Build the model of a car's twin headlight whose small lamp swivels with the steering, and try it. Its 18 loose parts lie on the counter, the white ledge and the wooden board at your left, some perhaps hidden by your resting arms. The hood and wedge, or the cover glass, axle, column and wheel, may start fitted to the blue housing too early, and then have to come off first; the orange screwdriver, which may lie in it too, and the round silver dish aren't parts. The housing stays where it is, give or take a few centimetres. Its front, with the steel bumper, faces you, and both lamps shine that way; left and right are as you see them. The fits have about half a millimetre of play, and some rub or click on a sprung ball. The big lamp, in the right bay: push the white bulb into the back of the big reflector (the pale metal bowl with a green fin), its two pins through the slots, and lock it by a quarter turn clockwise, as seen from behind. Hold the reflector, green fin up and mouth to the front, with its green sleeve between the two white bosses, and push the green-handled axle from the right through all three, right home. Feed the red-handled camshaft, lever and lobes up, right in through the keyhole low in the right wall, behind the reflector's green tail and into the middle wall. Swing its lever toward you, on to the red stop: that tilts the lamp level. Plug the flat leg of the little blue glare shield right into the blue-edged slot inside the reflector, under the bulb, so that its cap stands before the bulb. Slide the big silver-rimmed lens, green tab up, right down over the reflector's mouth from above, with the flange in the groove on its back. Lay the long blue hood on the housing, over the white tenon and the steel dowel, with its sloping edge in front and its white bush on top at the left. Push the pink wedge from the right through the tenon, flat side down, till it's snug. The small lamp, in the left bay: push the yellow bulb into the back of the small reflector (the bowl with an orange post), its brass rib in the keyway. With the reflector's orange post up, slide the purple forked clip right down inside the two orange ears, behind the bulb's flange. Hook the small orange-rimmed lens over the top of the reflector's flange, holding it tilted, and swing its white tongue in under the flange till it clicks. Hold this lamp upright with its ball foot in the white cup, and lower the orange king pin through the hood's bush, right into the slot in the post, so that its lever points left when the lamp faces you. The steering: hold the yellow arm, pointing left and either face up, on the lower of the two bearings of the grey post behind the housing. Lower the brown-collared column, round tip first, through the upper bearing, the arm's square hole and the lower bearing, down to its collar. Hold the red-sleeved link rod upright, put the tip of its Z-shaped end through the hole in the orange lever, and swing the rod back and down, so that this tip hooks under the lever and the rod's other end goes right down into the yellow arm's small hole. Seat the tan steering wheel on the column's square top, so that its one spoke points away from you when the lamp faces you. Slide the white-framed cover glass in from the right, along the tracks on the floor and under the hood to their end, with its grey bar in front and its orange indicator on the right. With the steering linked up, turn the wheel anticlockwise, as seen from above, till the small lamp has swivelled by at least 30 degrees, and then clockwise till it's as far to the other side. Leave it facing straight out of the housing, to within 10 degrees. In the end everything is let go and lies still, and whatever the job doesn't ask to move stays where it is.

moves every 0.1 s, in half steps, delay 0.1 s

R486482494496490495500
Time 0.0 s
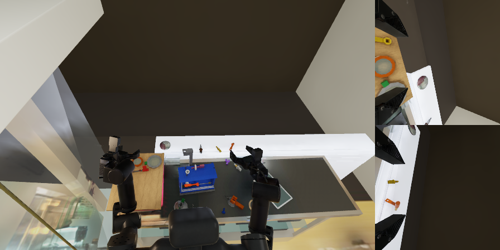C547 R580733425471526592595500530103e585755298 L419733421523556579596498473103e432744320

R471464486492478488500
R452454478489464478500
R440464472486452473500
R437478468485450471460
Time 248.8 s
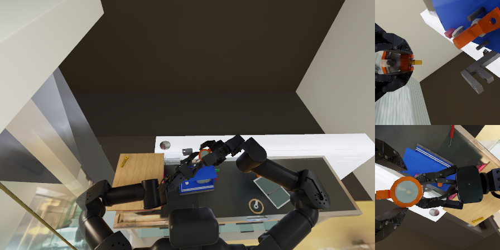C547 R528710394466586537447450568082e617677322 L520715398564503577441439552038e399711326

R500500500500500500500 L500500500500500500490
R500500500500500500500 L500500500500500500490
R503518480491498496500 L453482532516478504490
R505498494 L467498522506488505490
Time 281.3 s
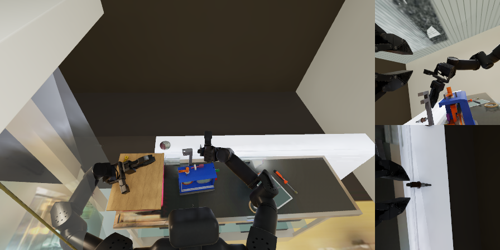C547 R532766439500581559600502497039e589711339 L454720396591472531519594529037e383710306

R490506509 L435526504450468473500
R501496504 L438534501449470473500
L439538499449470473500
L442542500447472474500
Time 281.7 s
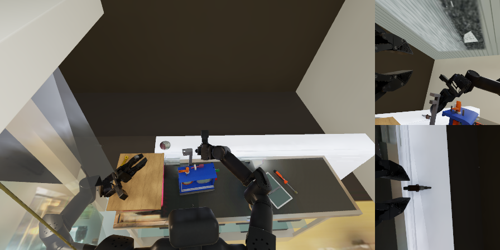C547 R530768441501582557600501497039e583710342 L441722398573469561538592502037e377708292

L441542498447472476500
L442542500449472475500
L444542500449474473500
L446544499447474474500
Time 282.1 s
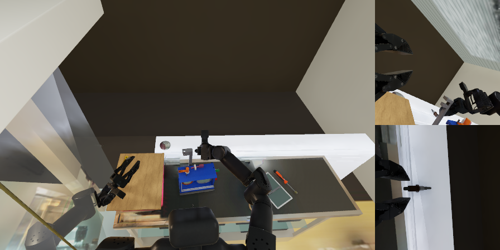C547 R530768441501582557600501497039e583710342 L428730400551484584559578479037e373699281

L446544499449474475500
L448544499450476473500
L446544501450476471500
L446544501450478473500
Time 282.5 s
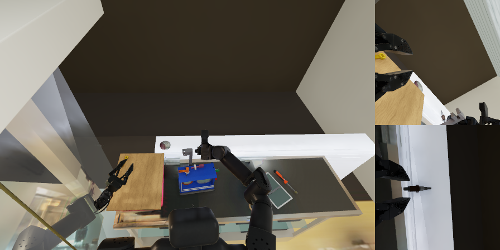C547 R530768441501582557600501497039e583710342 L416740401532510594580551467037e371690274

L447538505452478472500
L446534507456476469500
L446534509457478467500
L455528509465482473500
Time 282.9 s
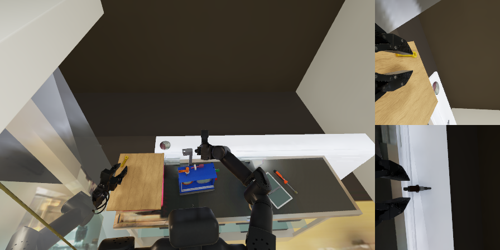C547 R530768441501582557600501497039e583710342 L404753401522539589594517470037e371685271

L460516514475484478500
L482502511488492489500
L494490508
L501490504
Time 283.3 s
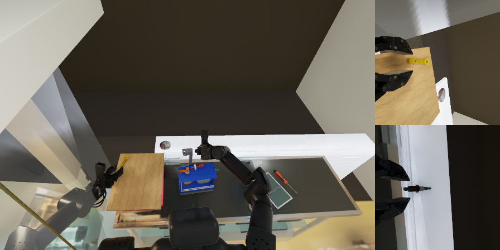C547 R530768441501582557600501497039e583710342 L398757402519550584597501477037e371685272

L501492504
L501492504
L501492502
L501496502
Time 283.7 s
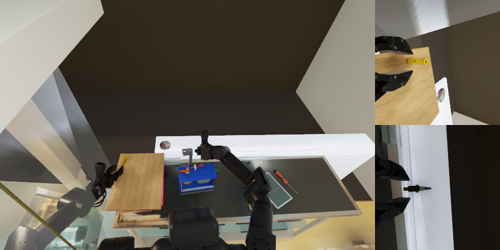C547 R530768441501582557600501497039e583710342 L398757402520550584597501477037e371685272

hold
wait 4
L500510515500502500500
L500518527498504501500
L502520529
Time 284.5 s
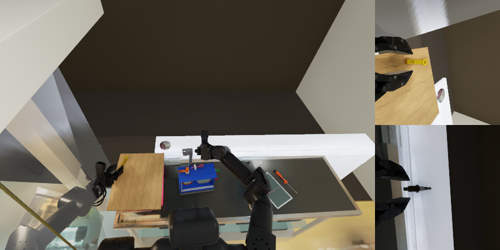C547 R530768441501582557600501497039e583710342 L398758404520550584597501476037e371686273

L504508520
L506508513
L504508513
L504510513
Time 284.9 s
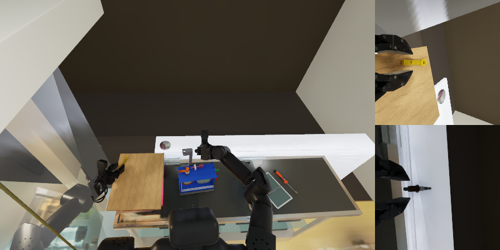C547 R530768441501582557600501497039e583710342 L398760408521551584597501475037e371691277

L504508513
L504506507
L504504507
L503506510
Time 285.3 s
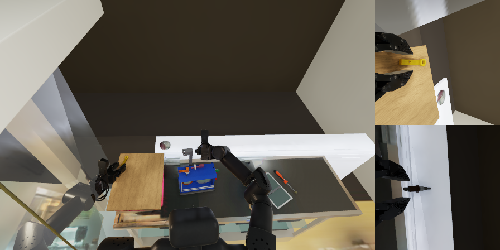C547 R530768441501582557600501497039e583710342 L399761410521551584597501475037e372693278

L501506510
L502504506
hold
L501502502500500500463
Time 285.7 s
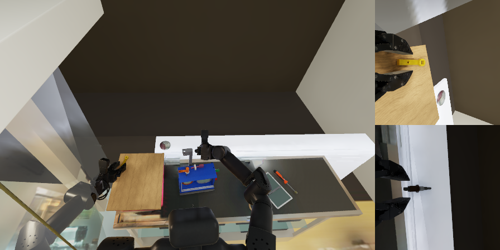C547 R530768441501582557600501497039e583710342 L399762411521551584597501475037e372694280

L500500500500500500463
L500500500500500500474
L500500500500500500487
L500500500500500500487
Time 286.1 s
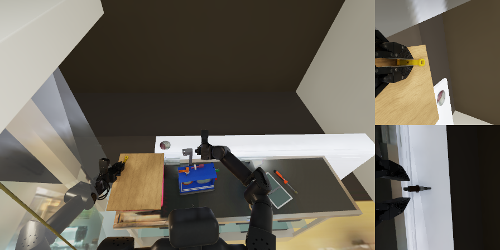C547 R530768441501582557600501497039e582710342 L399762411521551584597501475014e372694280

L500500500500500500487
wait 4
R499518513 L500480500
R500532523502500499500 L500462500
R506530519 L499458502
R503520512 L499466502
R503514510 L501472502
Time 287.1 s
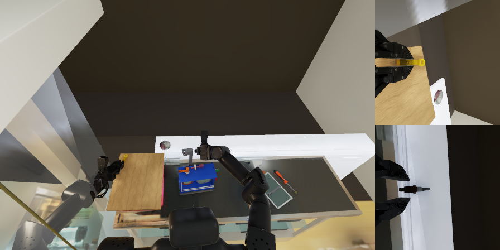C547 R529773444501582558600501498039e580711343 L399757411521551583597501475014e372692279

R503512510 L501472502
R502510508 L501476502
R502508506 L500482500
R502506506 L501484502
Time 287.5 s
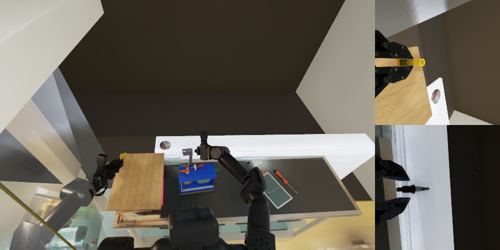C547 R529775446501582558600501497039e578711343 L399752411521551584597501475014e371691278

R504508507 L501490502
R502510508 L502494499
R502510508 L502498499
R502506506
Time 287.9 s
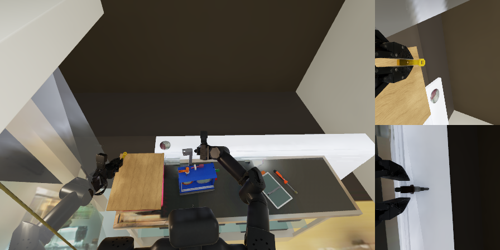C547 R529777447501582558600501498039e577711344 L399751411521551584597501475014e371690277

R503502503
R502502501500500500461
R502500501500500500461
R504500501500500500471
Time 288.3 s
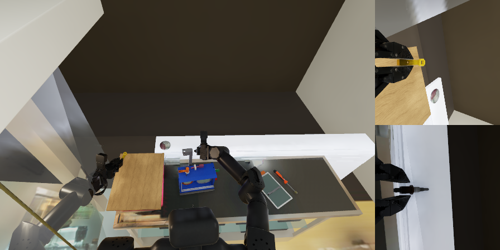C547 R529777447501582558600501498023e576711344 L399751411521551584597501475014e371690277

R502500501500500500484
R502500501500500500484
R502500501500500500484
hold
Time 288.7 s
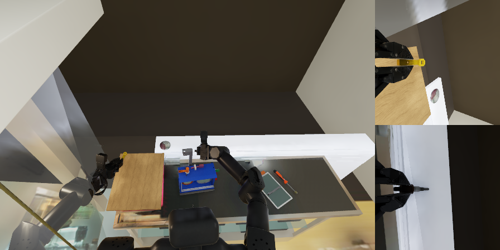C547 R530777448501582558600501498017e576710344 L399751411521551584597501475014e371690278

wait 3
R500478500 L528496502500514500490
R500456500 L558492506500526500490
R499438502 L586488510500538500490
R497438503 L605486511501548498490
R494432495508492500490 L612484513501550498490
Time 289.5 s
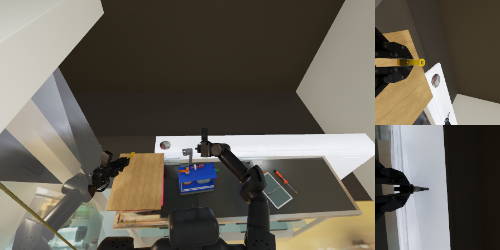C547 R530769447501582557600501497017e578707344 L413750412539551577589501454014e372694282

R491424484516486497490 L610484514501550498490
R488408472526476495490 L615480517501550498490
R483394463532468495490 L613482517501550498490
R482400459539460497490 L617478516501550498490
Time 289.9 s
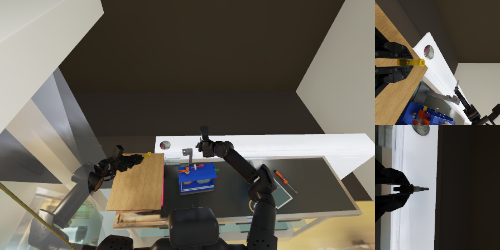C547 R528752444495573568599497510017e588705341 L436747414565551557565501424014e377702295

R484412459543456496490 L617482514501550498490
R486436458542454494490 L618482514501550498490e568540597
R484450461542452494490 L618484514501550498490e581534601
R488470464539450491490 L603484512501542496490
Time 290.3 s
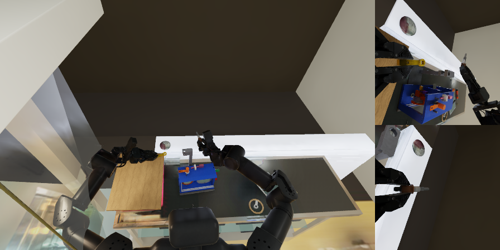C547 R525734437472549582591486539017e606703331 L459744416581550529533501406014e387709312

R488482466538448487490 L584486511499534498490
R490490472535450486490 L572498512500518500490
R488498474533450484490 L575504514
R488500481532450480490 L569508507
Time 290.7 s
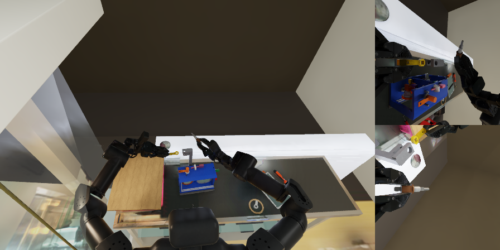C547 R521728432444529577567462563017e617703321 L476742418586549514515501401014e400712326

R492502488531452477490 L566508504
R491500492532454472490 L540504501
R489496497531454470490 L516504497e512510505
R485490498530454466490 L500504500e504508501
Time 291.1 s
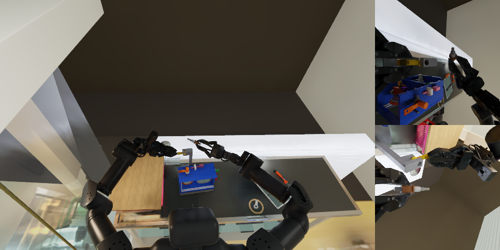C547 R518728428423526558531436570017e617703321 L486743420586549513514501401014e404713329

R485486500529456464490 L503504497
R482480501530460460490 L501506496
R480478504531462458490 L499506496
R476472503531464456490 L499506496
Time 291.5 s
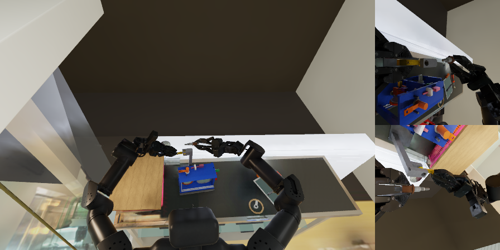C547 R515727427417540539488419558017e609700329 L486743420586549513514501401014e405713329

R476472503530466454490 L499504498
R473468500530468454490
R473468500532472451490
R472468498533474449490
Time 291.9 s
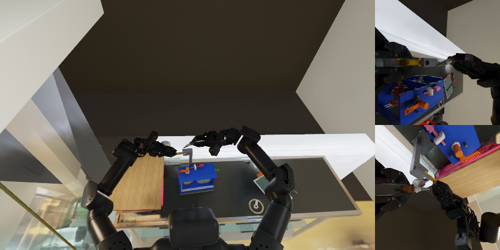C547 R511723426427562530447422533017e599691338 L486743419586549513514501401014e405713329

R471466494533476449490e457450523
R471468492535480448490e463452515
R463468488535482448490
R463472486537484448490
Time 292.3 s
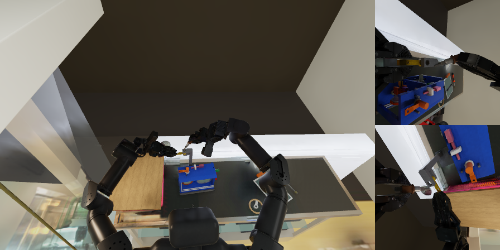C547 R508719426451578538417445506017e591681342 L486743419586549513514501401014e405713329

R464476483539486447490
R465482479541490448490
R464484477544490450490
R468492476536492458490
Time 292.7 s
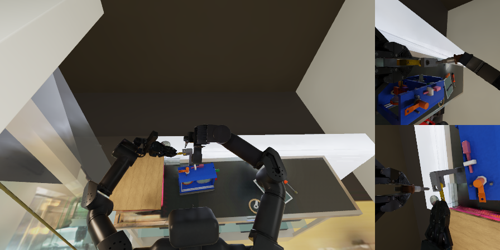C547 R503715425479578559402482490017e585673343 L486743419586549513514501401014e405713329

R471498477528496469490
R483522486514496483490
R488546489503496495490
R497536497
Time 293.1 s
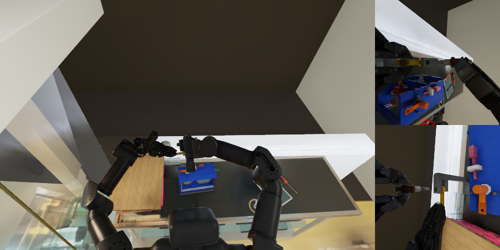C547 R499716422492569572401502486017e581671344 L486743419586549513514501401014e405713329

R496518493
R497502497
R497502497
R497502497
R497502497
hold
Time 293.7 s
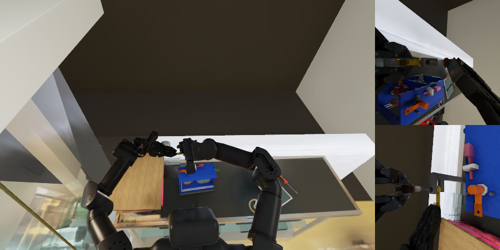C547 R499719421492569572401503486017e582673345 L486743419586549513514501401014e405713329

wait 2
L500498500499500504490
L500498500501500510490
L501494502502502508490
L499498502
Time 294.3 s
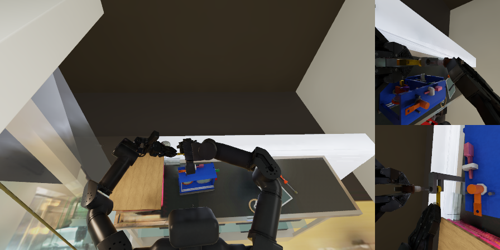C547 R499720421492570571401503486017e582673345 L486743419584552512514501401014e405712329

hold
hold
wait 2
L501500502502498499490
hold
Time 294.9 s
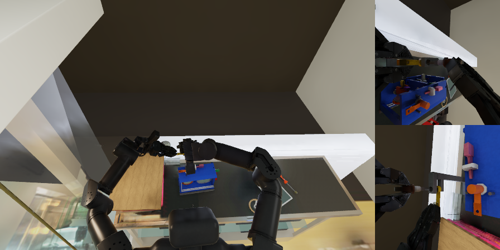C547 R499720421491570571401503486017e582673345 L486743419584553513514502401014e405712330

hold
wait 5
R499500502
R499500504499500502490
R501502504
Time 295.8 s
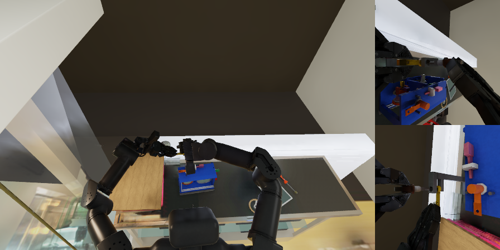C547 R498719421491570571401502486017e582673345 L486743419584552513514502401014e404712329

R501504502
R501504502
R501504502
R502510501
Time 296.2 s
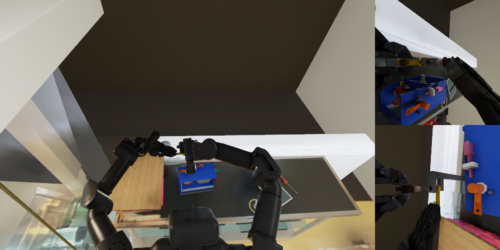C547 R498720421491570571401501486017e582674345 L486743419584552513514502401014e404712329

R501514502
R500516500
R500516500
R499516498
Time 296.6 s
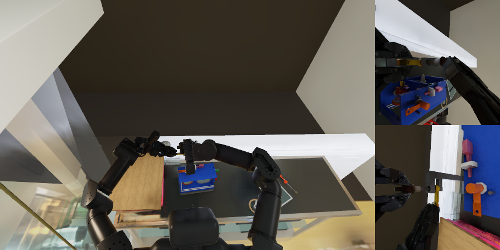C547 R498722422491570571401501486017e582675345 L486743419584552513514502401014e404712329

R502516499
R502516499
R502516499
R500514500
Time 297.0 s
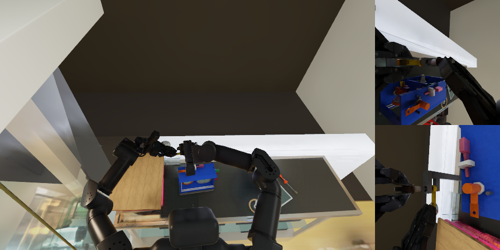C547 R499725422491570571401501486017e582676345 L486743419584552513514502401014e404712329

R500510500
R500506500
R500506500
R500506500
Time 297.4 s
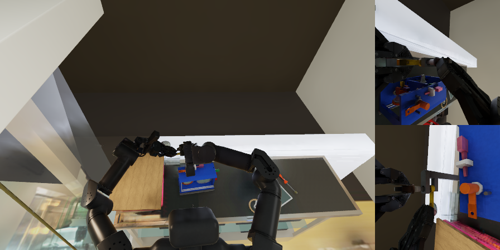C547 R499726422491570571401501486017e582677345 L486743419584552513514502401014e404712329

R500506500
R500506500
R500510500
R499516498
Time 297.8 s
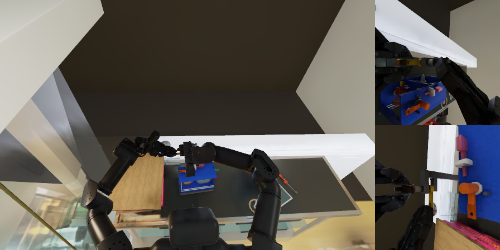C547 R499727422491570571401501486017e582678345 L486743419584552513514502401014e404712329

R499512498
R502508499
R502506501
R500506500
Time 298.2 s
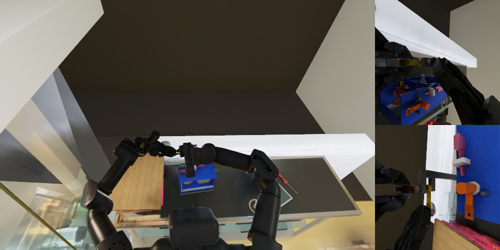C547 R499729422491570571401501486017e582678345 L486743419584552513514502401014e404712329

R500506500
R500506500
R500506500
R500508500
R500508500
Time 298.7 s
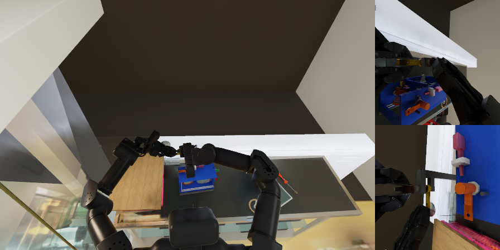C547 R498730422491570571401501486017e583679345 L486743419584552513514502401014e404712329

R500500500
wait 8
R500502500
R500504500
R499504498
R499506498
R499506498
R499504498
R500504500
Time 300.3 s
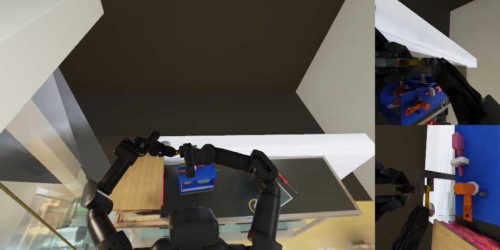C547 R499730422491570571401501486017e582679345 L486743419584552513514502401014e404712329

R500506500
R499508498
R500506500
R502506499
R502506499
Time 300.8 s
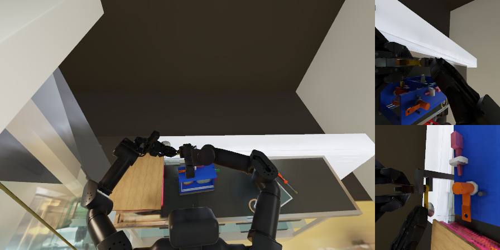C547 R498731422491570571401501486017e582679345 L486743419584552513514502401014e404712329

R500504500
hold
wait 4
R500502500500500500514 L500500500502502499514
hold
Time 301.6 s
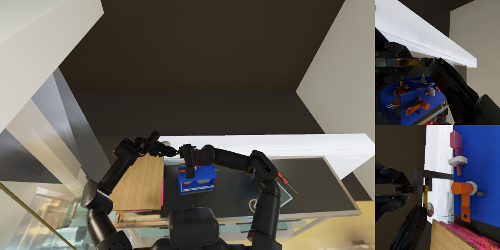C547 R498732422491570571401501486017e583680345 L486743419584552513514503401014e404712329

R500506500
R500510500500500500494 L500500500500500500495
R500512500500500500491 L500500500500500500491
R499510498500500500493 L500500500500500500493
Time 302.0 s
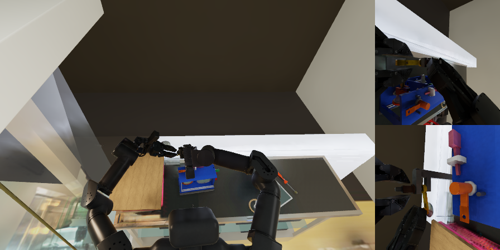C547 R499733422491570571401501486024e583680345 L486743419584552513514503401022e404712329

R499510498
R499510498
R499508498
R501510498
